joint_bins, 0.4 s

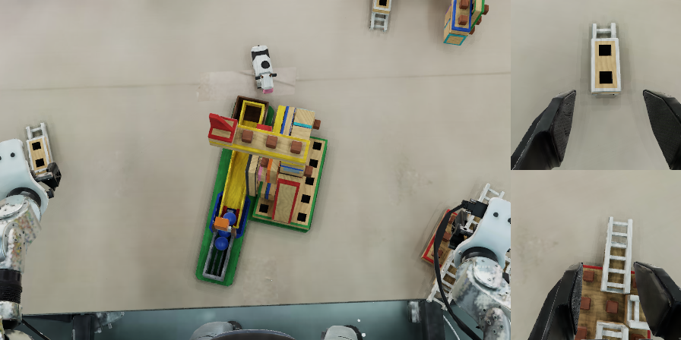R joints 6 -52 -30 -24 92 57 -47, 259 -340 81, 68 -33 -65, -43 -90 1, 43. L joints -42 77 -33 24 -90 40 14, 363 357 59, 68 17 -71, 26 -97 2, 56. Camera 78 5 928, 31 -1 -95, -2 -100 0

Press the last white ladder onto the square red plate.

128 128 128 128 128 128 129 140 121 108 118 155 148 116 112 171
